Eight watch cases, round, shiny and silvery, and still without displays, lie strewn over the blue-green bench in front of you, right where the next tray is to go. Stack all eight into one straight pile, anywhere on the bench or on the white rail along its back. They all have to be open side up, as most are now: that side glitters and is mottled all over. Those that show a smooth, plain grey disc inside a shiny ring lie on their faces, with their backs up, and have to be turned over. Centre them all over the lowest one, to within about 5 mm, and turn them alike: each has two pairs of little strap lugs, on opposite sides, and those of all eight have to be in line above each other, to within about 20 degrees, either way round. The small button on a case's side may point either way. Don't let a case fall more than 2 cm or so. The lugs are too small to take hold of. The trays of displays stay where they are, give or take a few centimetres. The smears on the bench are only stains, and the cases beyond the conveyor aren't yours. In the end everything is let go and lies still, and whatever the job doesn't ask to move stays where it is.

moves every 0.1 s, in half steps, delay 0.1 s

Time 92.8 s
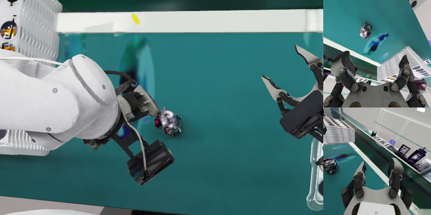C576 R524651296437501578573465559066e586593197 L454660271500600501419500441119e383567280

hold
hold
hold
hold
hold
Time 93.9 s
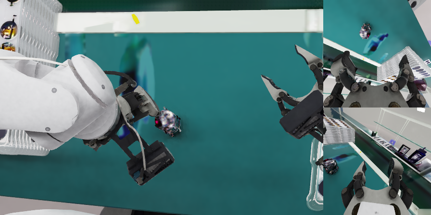C576 R524651296437501578573465559066e586593197 L454660270500600501419500442119e383567280

done
